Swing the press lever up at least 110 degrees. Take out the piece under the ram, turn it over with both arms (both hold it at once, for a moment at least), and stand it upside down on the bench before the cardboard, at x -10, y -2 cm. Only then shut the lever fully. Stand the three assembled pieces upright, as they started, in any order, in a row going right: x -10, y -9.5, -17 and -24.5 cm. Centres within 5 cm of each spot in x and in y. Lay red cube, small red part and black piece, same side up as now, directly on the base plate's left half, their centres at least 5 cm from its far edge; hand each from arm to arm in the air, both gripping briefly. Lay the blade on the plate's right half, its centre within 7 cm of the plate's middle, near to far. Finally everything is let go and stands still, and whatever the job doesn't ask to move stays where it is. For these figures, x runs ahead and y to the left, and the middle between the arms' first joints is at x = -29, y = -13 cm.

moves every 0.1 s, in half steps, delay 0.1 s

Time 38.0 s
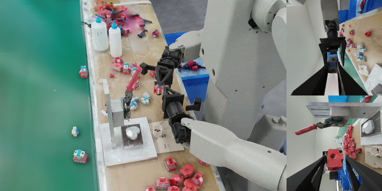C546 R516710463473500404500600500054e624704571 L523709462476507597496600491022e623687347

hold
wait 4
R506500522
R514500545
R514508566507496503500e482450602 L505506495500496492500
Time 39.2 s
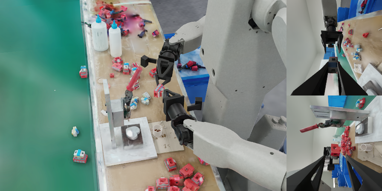C546 R518712475476505403495600506055e619695588 L523711460471511595507599491022e624683344

R483524554539486522500e432448589 L527520487501484464500
R478524551538486524500e432450578 L529522485501484465500
R477520546537488521500 L525522485501482465500
R473516544535488521500 L527522485501482465500
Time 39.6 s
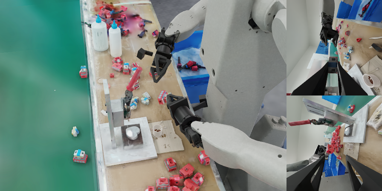C546 R515717486482526405480594529055e608686605 L527715457463518591532594494022e629678341

R478516540533488521500e438452555 L527520487503484466500
R480518539533488521500e436446555 L527520485501484465500
R477520544537486521500 L525520485501484465500
R475518544535486521500 L527520487501484465500
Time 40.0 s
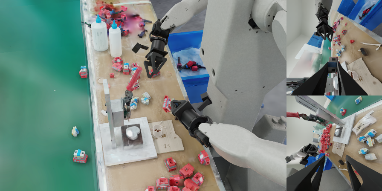C546 R510721494484545412464580548055e597677614 L531719454457527586555584501022e633673338

R478518540533488521500 L525522487501482465500
R478518540533488521500e446446536 L525520487501482465500
R480518541533488519500e442442537 L527520485501484465500
R475516546535486521500 L527520485501484465500
